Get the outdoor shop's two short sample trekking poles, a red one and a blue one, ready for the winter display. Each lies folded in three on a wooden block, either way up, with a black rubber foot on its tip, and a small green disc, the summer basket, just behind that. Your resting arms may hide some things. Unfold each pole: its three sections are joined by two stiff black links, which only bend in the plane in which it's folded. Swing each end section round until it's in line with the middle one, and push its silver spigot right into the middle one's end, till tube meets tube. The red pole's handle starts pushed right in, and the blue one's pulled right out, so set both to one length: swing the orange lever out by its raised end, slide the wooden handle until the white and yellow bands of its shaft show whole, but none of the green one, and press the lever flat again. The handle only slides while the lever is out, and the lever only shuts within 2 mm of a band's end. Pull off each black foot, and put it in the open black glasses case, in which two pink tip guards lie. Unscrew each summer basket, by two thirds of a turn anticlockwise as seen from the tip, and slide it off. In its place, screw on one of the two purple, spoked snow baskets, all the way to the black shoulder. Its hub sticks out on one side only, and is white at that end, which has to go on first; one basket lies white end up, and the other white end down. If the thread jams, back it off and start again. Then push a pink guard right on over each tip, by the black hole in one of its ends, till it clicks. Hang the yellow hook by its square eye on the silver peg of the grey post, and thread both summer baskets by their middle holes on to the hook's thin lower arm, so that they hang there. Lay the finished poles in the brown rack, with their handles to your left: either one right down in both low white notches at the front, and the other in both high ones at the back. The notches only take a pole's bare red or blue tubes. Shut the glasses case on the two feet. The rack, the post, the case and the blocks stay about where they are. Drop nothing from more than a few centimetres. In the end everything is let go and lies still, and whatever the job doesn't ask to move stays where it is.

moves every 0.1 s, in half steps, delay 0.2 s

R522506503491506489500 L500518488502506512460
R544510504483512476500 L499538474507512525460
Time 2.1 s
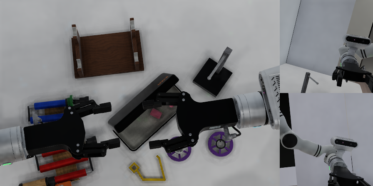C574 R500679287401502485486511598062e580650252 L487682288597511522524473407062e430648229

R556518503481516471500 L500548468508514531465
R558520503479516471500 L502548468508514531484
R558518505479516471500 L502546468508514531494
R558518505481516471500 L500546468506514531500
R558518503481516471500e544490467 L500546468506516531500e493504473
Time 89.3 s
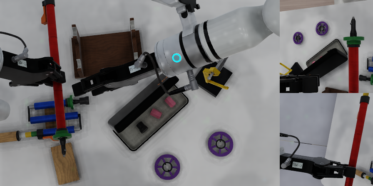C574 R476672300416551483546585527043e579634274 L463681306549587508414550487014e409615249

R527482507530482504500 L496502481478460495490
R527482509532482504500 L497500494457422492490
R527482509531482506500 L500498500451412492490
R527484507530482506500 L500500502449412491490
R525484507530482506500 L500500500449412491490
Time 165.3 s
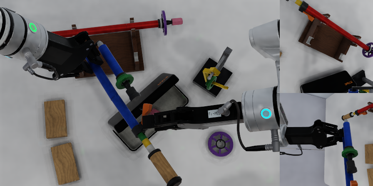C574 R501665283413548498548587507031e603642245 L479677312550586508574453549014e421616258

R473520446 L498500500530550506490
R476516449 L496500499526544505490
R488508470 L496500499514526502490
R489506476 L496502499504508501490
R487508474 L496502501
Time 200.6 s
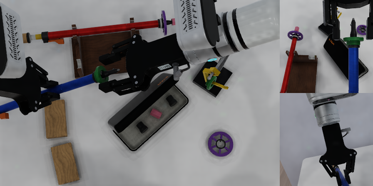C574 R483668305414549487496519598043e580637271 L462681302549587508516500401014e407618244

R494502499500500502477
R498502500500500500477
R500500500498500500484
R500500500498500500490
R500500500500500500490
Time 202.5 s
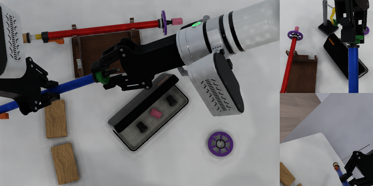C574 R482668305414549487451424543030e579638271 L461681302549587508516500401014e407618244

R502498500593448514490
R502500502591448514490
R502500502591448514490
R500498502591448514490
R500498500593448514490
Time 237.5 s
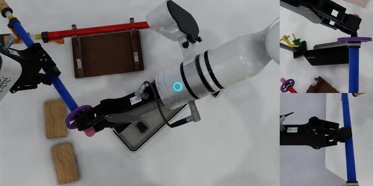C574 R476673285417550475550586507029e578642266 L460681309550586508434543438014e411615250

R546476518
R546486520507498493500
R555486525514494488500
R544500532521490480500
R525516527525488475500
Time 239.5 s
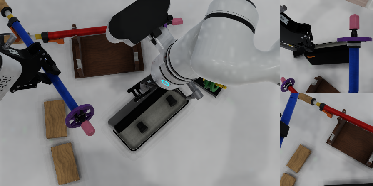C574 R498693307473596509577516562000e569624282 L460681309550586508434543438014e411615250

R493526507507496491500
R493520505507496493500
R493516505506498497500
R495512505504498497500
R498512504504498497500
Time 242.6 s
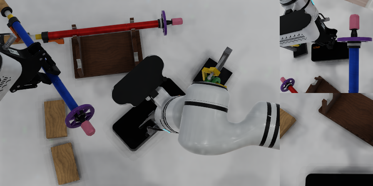C574 R504721299482597519574500567000e570637273 L460681309550586508434543438014e411615250

R518424486
R526402485
R536406488
R554414489502500498530
R568422488502500498530
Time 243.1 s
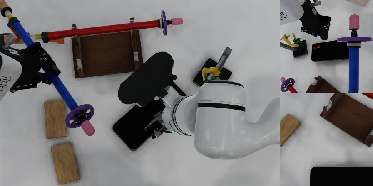C574 R508705295482597518574501567000e576632276 L460681309550586508434543438014e411615250

R580430490500502498523e557480497
R584434490500502498506e560480491
R584438486
R584438486
R586436489
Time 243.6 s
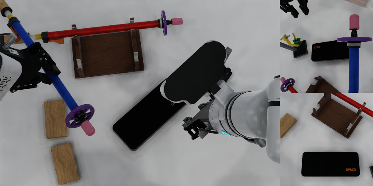C574 R524687292481596519574501567029e588625277 L460681309550587508434543438014e411615250

R586436489
R555462493
R522490499
hold
hold
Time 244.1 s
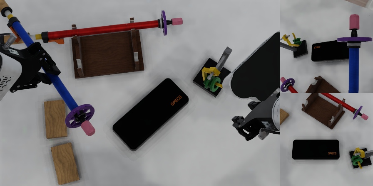C574 R540674290482596520574500567029e601617274 L460681309550587508434543438014e411615250

hold
L513508510501486504490
L528516520503470508490
L537520523505468509490
L533522522505468509490
L533522524505466511490
L535522525505466511490
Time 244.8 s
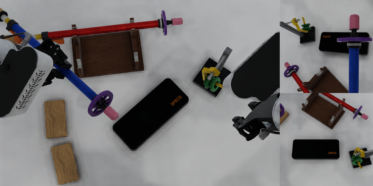C574 R540674290482596519574500567029e601617274 L465685313542589519447541426014e412618249

L537518525505468509490
L537518525505468509490
L539518525505468511490
L541518525505470511490
L539518523505470511490
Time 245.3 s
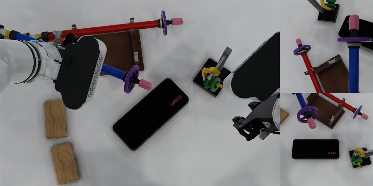C574 R540674290482596519574500567029e601617274 L473690320525591532471539413014e419622252

L535520523503468510490
L537522523503468510490
L537522523503466510490
L538536521503468510490
L536546519503472510490
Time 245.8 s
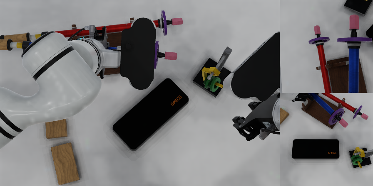C574 R540674290482596519574500567029e601617274 L481695326506592540496540408014e436625259

L527534509503482506490
L516530502502494502490
L504534502e510498501
L498534500e506494503
L502524502
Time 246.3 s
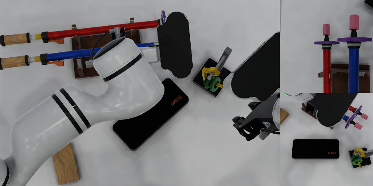C574 R540674290482596519574500567029e601617274 L487706329493591541510542410014e452626262

L497518506
L500516502
L500514500500498500490
L500514500
L500512500e503490506
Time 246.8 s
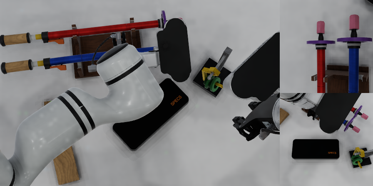C574 R540674290482597519574500567029e601617274 L487711330494591541511542410014e453625262

L502512502e503486508
L497506506
L494502503
L498500502
hold
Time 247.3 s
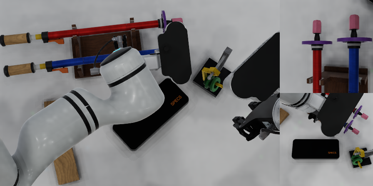C574 R540674290482597519574500567029e601617274 L488714329494591541511541410014e454625262

L496498501
hold
hold
hold
hold
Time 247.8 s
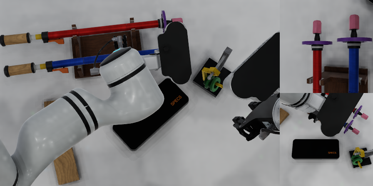C574 R540674290482597519574500567029e601617274 L488714329494591541511542410014e454625262

hold
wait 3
L502510500
L502522500
L502528498500502502490
L506528497
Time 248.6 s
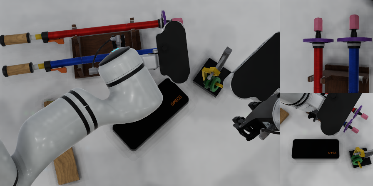C574 R540674290482597519574500567029e601617274 L487715330493591541512542410014e455625262

L506520497
L506512497
L504506499500500500514e503490506
L502504498500500500512e501490506
L504500501500500498510
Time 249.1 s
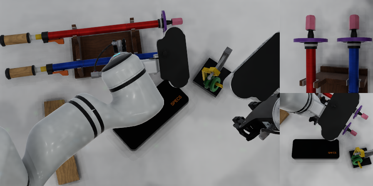C574 R540674290482597519574500567029e601617274 L487720329492591541511542410015e457626261

hold
hold
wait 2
L504462482
L506424465
L501406462
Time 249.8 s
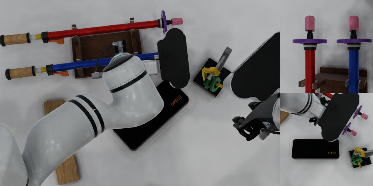C574 R540674290482597519574500567029e601617274 L488718329493591541511542410025e456624262

L495408463
L475418463e452456516
L452428464e436458510
L427454475
L424478482
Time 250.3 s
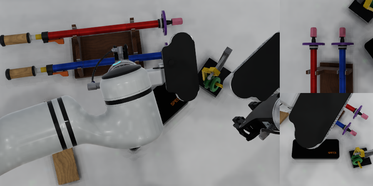C574 R540674290482597519574500567029e601617274 L486696317494591541511542410025e442617265

L429492487
L429492487
L427492485
L431492485
L431492487
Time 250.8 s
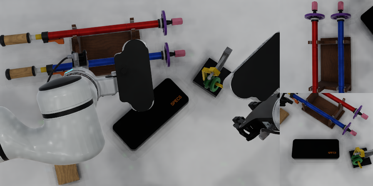C574 R540674290482597519574500567029e601617274 L468692313493591542511542410025e425613261

L431490487
L435492488
L461494491
L469496494
L470494494
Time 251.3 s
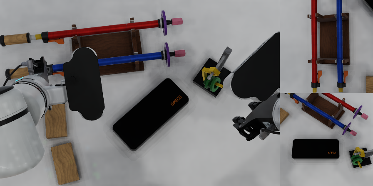C574 R540674290482597519574500567029e601617274 L454690310493591541511542410025e413611254

L467496494
L474496495
L480496496
L484496496
L488498497
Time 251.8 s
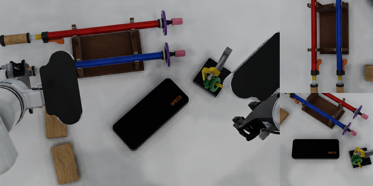C574 R540674290482597519574500567029e601617274 L447690309493591541511542410025e407609250

L488498498
L488498498e493486495
L488496497
L492496497
hold
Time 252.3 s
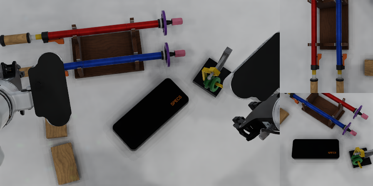C574 R540674290482597519574500567029e601617274 L444689308493591541511542410025e405607247

hold
hold
hold
hold
hold
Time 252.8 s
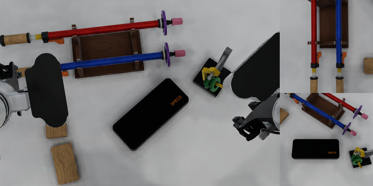C574 R540674290482597519574500567029e601617274 L443689308493591541511542410025e404606247

hold
hold
hold
hold
hold
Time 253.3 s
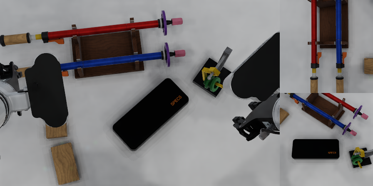C574 R540674290482597519574500567029e601617274 L443689308493591541511542410025e404606247

hold
hold
hold
hold
hold
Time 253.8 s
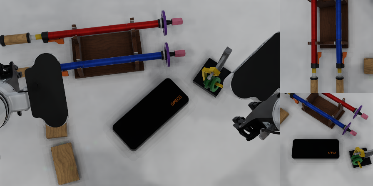C574 R540674290482597519574500567029e601617274 L443689308493591542511542410025e404606247

done
